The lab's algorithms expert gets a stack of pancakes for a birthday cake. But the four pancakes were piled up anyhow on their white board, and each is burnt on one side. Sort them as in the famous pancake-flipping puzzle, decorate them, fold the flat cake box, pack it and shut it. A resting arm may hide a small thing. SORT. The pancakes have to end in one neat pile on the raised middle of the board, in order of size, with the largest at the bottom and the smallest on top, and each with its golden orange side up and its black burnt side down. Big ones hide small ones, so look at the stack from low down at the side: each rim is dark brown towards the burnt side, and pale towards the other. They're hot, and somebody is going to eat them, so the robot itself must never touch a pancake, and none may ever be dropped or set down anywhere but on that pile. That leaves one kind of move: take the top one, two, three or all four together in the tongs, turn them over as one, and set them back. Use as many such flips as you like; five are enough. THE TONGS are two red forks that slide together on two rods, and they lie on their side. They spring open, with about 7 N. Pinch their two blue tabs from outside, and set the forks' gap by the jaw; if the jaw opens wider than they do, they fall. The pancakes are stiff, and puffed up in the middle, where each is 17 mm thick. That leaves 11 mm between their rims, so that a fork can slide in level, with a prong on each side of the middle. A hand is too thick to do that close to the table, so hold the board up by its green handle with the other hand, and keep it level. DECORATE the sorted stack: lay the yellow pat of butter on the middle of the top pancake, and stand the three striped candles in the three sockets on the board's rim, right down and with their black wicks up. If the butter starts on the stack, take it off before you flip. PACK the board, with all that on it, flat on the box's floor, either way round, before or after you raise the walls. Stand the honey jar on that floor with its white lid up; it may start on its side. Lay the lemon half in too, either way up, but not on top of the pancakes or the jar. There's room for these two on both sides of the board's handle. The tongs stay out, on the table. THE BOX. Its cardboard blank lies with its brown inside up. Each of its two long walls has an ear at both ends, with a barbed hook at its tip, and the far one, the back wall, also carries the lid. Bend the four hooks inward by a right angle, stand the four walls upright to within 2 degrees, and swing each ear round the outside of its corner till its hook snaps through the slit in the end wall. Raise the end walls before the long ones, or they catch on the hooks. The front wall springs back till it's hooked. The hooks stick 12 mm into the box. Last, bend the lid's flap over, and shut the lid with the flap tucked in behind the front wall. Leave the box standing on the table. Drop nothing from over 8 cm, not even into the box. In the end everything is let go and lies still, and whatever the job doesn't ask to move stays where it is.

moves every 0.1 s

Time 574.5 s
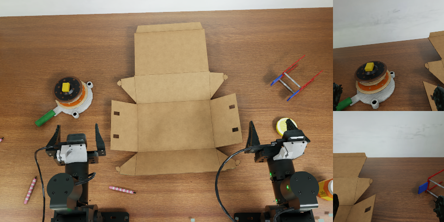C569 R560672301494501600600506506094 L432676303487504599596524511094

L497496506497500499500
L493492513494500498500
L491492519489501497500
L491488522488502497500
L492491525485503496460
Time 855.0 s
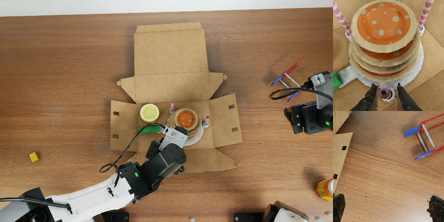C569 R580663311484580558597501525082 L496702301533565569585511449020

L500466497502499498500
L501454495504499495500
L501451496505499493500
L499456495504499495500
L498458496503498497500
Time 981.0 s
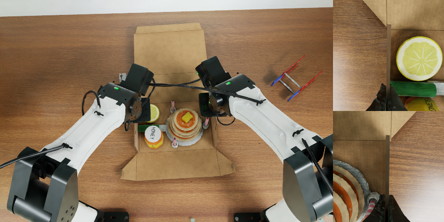C569 R527692325501595530600498504002 L466697321494596529600506500003

hold
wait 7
R500500500 L500500500500500500525
R500500499 L500500500500500500525
L497501500500500502515
L490504499500500505500
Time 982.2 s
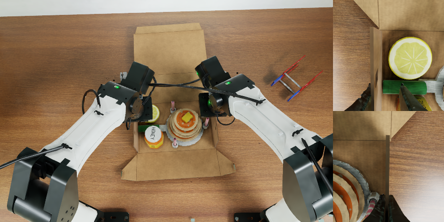C569 R527692325501595530600498505002 L468696322498596528600502501026

L489489498502500506500
L489474497503500506500
L489475499505500506500
L489470499506500506500
L488468495505500507500
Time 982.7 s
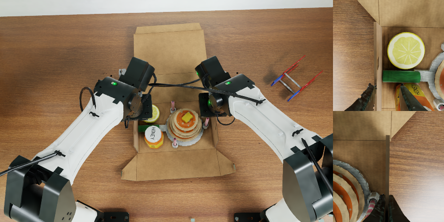C569 R527692325501595530600498505002 L469688320498596527600502500026

L486479509503500499518
L483492526502499490518
L479502534500500484509
L480507536499502482500
L484511533499504481500
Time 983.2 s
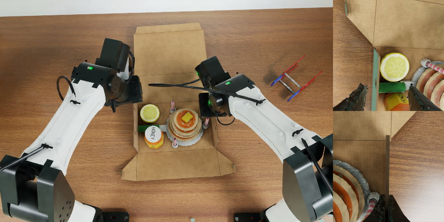C569 R527692325501595530600498505002 L466683331518594530598479505044

L486511533500505479500
L487513533500505478500
L487515533500505477500
L488518532500504477500
L488519532501504477500
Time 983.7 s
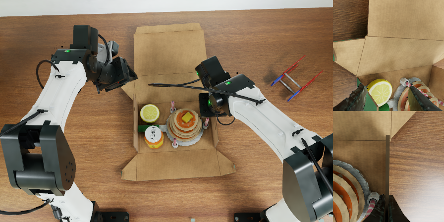C569 R527692325501595530600498505002 L462687347550581530584446506044

L488521531502503477500
L487523531502503476500
L487525530501502476500
L486527531501502476500
L486528530501501476500
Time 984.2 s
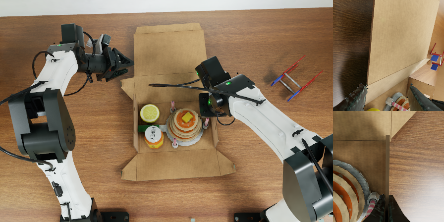C569 R527692325501595530600498505002 L459695362575558530560420506044

L486528528502500477500
L488523518501500483500
L489522512499499486500
L489520512499499488500
L487522511498498490500
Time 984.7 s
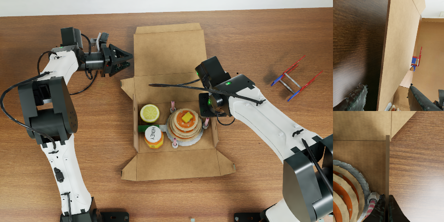C569 R527692325501595530600498505002 L458702371588537530538407503044

L486525509497497492500
L486522505497497495500
L488518502497497498500
L488515500
L489513499500498502500
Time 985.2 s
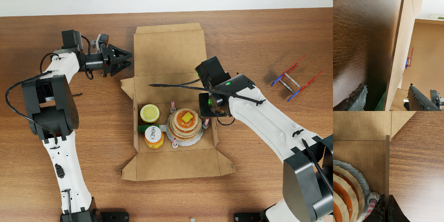C569 R527692325501595530600498505002 L458704373591530530529405506044

L490511499500498503500
L491510499500498504500
L493509498500498504500
L494507497501498505500
L494506497501498505500
L492506497501498505500
L492506497501498505500
L492506497501498505500
L492506497501498505500
L492506497501498505500
L492506497501498505500
L492506497501498505500
L493506497501498505500
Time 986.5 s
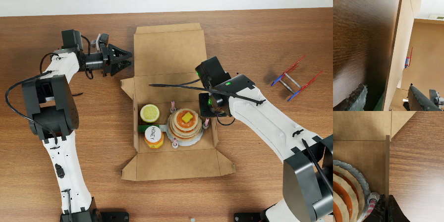C569 R527692325501595530600498505002 L458704373591530530529405506044

L495505498501499504500
L495502500501499503500
L495500500502499503500
L495499501502499503500
L495499501502499502500
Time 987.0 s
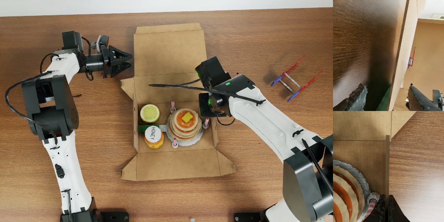C569 R527692325501595530600498505002 L458705372590531530531405506044

L495499501
L495498501
L495499501
L495498501
L495498501
L495499501
R500501499 L503497504504498505500
R500502498 L512495507507497507500
R500502498 L519494508506496506500
R500502499 L529495507502497504500
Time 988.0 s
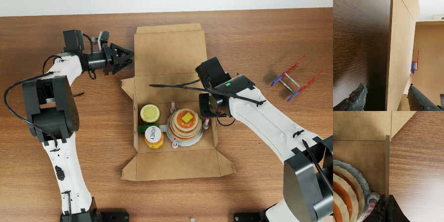C569 R527692325501595530600498504002 L461704375588532535536407495044

R500502499 L526488494504502501479
R500502499 L518480482509507500479
R500502499 L504473478516508501489
L498466478523509502500
R500502500 L499463475527511502500
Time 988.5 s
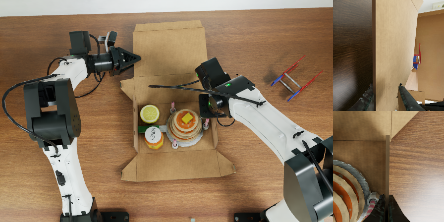C569 R527692324501595531600498505002 L465700370589532533539410482023

R501502500 L502464471528513502500
R501502500 L504466469529514502500
R501502500 L505469468530514503500
R501502501 L505473468530513503500
R502502501 L504476468531513504500
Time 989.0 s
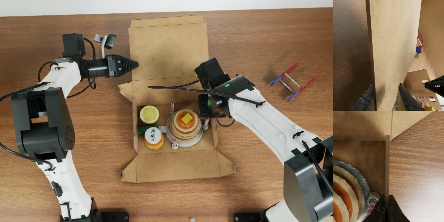C569 R527692324501595531600498506002 L465691360590530531542424451023

R501502501 L503483469529512506500
R501502501 L502489470529511508500
R502502501 L502492470529510509500
R502502501 L503494470529509509500
R501502501 L503496471528509509500
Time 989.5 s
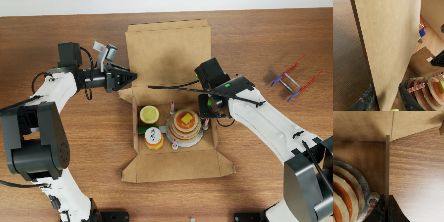C569 R527692324501595531600498506002 L464688350590531531543450425023

R502502501 L503498474525508508500
R501502501 L503500480519507506500
R502502501 L504502482516506505500
R502502501 L504502483514505504500
R502502501 L504503483512504503500
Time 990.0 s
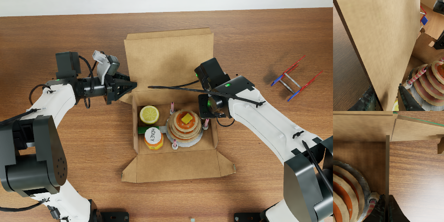C569 R527692324501595531600498506002 L464687344589531533542473413023

R501502501 L504503484510504503500
R502502501 L504503487507504501500
R501502501 L504503491504503500500
R501502501 L504503493502503499500
R501502501 L506500494500503497500
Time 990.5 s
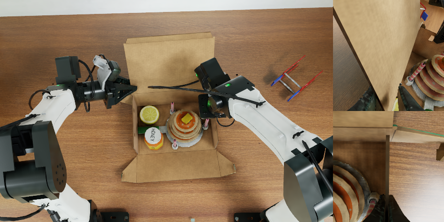C569 R527692324501595531600498506002 L464687342589532534541481411023

R501502501 L509498494499504496500
R501502501 L511497494498505494500
R501502501 L511497494499505494500
R501502501 L511497494499505494500
R501502501 L511497494498505494500
R501502501 L511497494498505494500
R501502500 L511497494499505494500
R501502500 L511497494499505494500
R501502500 L511497494498505494500
R501502500 L511497494498505494500
R501502500 L511497494499505494500
R501502500 L511497494499505494500
L511497494498505494500
L511497494498505494500
L511497494499505494500
R500501499 L499504501499501499512
R499500499 L487511508499498503512
R499500499 L485513511500497505506
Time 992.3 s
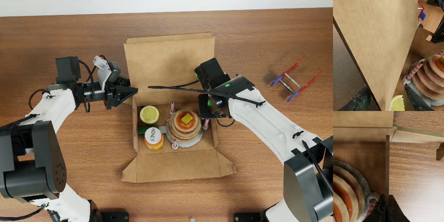C569 R527692324501595531600498506002 L464687342589532533540480411034

L477510511502498503500
L470507506501500500500
L466506506
L467504508506502499500
L475508507508506506500
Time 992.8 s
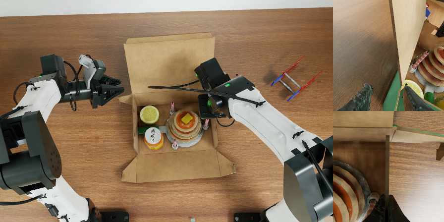C569 R527692324501595531600498505002 L453688342588534533542475413034

L481512506509510512500
L486513505511515517500
L486515505512517519500
L486517505513519520466
L486518504512521521466
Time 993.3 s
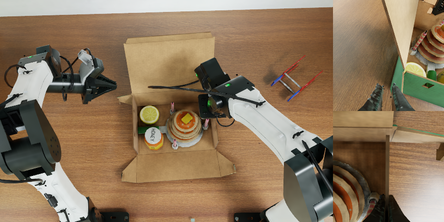C569 R527692324501595531600498505002 L449687343586546519528487405006

L486518503510521521490
L484519503510521521500
L488526503509519519500
L492533503507517517500
L500537499502512511500
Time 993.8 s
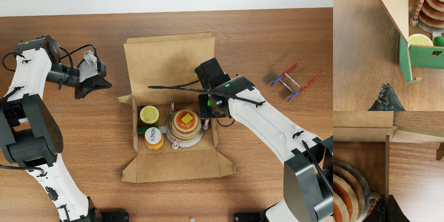C569 R527692324501595531600498505002 L445689345578563508508503400000

L504537498499507506500
L506534496496503502500
L507533492493501499500
L506528493493501499500
L504523495494501499500
